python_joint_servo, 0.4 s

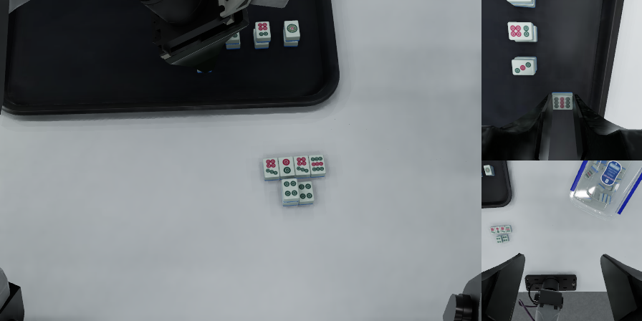R joints -11 85 111 -88 -5 -10, 271 -275 314, 49 0 -87, -1 -100 0, 87. L joints -22 109 75 -38 28 57, 343 29 47, 6 -54 -84, -99 -10 0, 22. Camera -114 -1 717, 43 -1 -90, 0 -100 1
right.servo_j([-0.200, 1.476, 1.941, -1.533, -0.091, -0.166])
right.gripper.move(0.087)
left.servo_j([-0.390, 1.901, 1.301, -0.670, 0.495, 0.998])
left.gripper.move(0.022)

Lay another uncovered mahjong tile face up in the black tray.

left.servo_j([-0.379, 1.928, 1.268, -0.616, 0.533, 1.024])
left.gripper.move(0.012)
